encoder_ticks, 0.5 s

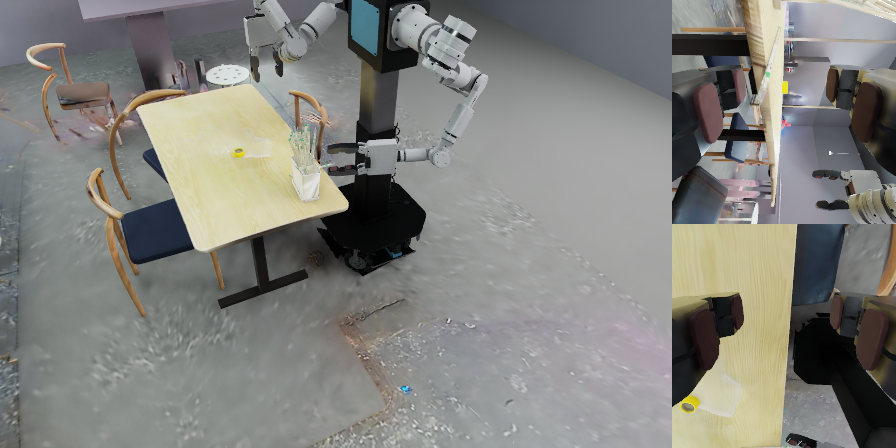R joints 152 -109 -63 -99 121 -142 -143, 353 -433 169, -1 0 -100, -100 -2 1, 101. L joints -30 -115 86 -97 -126 60 67, 304 137 26, 93 -37 -3, 2 -2 100, 102. Camera 1020 1642 1186, -33 -66 -67, -90 44 0
3783,813,1329,923,3427,433,422,101,1705,742,3022,947,614,2732,2813,102

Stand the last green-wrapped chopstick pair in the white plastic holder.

3783,813,1329,923,3427,433,422,101,1706,747,3035,950,596,2718,2828,101
